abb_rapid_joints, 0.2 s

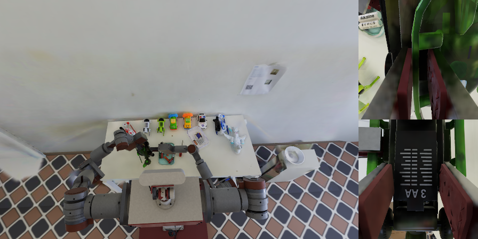R joints 116 -96 -112 -69 72 61 5, 421 122 112, 15 95 -28, 14 -30 -94, 31. L joints -122 -74 145 -121 -39 102 85, 440 191 142, 13 -31 -94, -38 86 -33, 9. Camera -123 -46 1410, 52 -3 -85, -5 -100 0
T_ROB_R: MoveAbsJ [116.0,-96.5,-112.1,-68.8,72.1,61.3,5.2], vmax, fine, tool0;
T_ROB_R: g_MoveTo 31.2;
T_ROB_L: MoveAbsJ [-121.8,-74.0,145.1,-121.0,-39.2,101.7,84.8], vmax, fine, tool0;
T_ROB_L: g_MoveTo 9.0;

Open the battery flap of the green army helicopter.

T_ROB_R: MoveAbsJ [121.8,-95.6,-113.0,-64.2,75.3,67.4,6.4], vmax, fine, tool0;
T_ROB_R: g_MoveTo 17.9;
T_ROB_L: MoveAbsJ [-122.2,-73.8,144.6,-120.1,-40.5,101.1,87.7], vmax, fine, tool0;
T_ROB_L: g_MoveTo 0.0;
